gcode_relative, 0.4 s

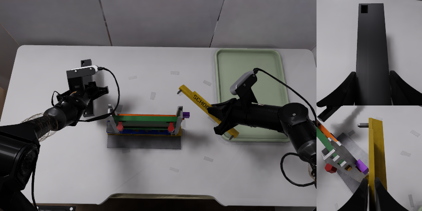R 309 -153 222, 37 67 -64, 73 -64 -25, 6. L 433 247 82, 67 7 -74, 17 -98 6, 36. Camera 32 2 929, 37 0 -93, 2 -100 1

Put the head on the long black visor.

T1 G91 G1 X0.0 Y0.0 Z0.0 A0.0 B0.0 C0.0 S0.0
T2 G91 G1 X15.2 Y-55.3 Z32.8 A-2.8 B-2.2 C-15.9 S0.0
